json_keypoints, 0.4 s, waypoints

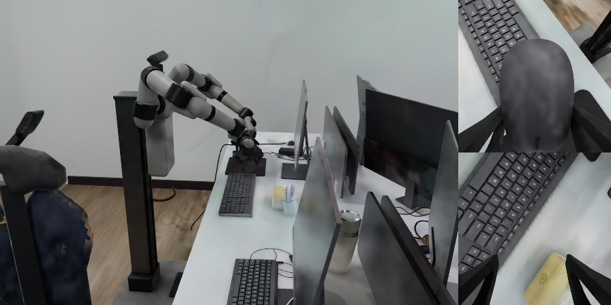R 408 -76 146, 6 39 -92, 77 57 30, 68. L 361 155 108, -26 -60 -75, -88 47 -8, 62. Camera 496 -1749 822, -10 93 -34, 99 11 0
{"right": {"points": [400.2, -123.1, 256.4, 374.0, -100.7, 133.3, 441.5, -51.1, 159.2]}, "left": {"points": [391.6, 227.4, 198.3, 324.9, 174.3, 104.5, 396.7, 135.4, 111.2]}}

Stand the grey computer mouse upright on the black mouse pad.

{"right": {"points": [411.5, -133.2, 242.5, 424.2, -143.4, 118.4, 455.7, -82.5, 137.0]}, "left": {"points": [409.2, 243.7, 185.7, 344.3, 223.2, 82.9, 376.9, 177.5, 86.9]}}
